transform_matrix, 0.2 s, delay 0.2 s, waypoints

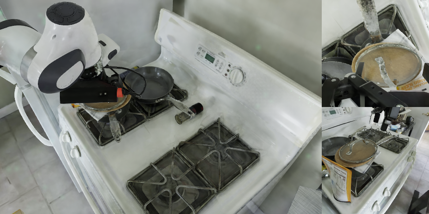R 500 238 238, 17 25 -95, -79 61 2, 88. Camera 288 -301 791, 44 51 -74, 76 -65 0
matrix: -0.588 -0.791 0.169 0.500 -0.749 0.612 0.254 0.238 -0.304 0.023 -0.952 0.238; gripper: 0.088

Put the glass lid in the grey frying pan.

matrix: -0.332 -0.942 0.054 0.529 -0.881 0.330 0.338 0.267 -0.337 0.064 -0.939 0.249
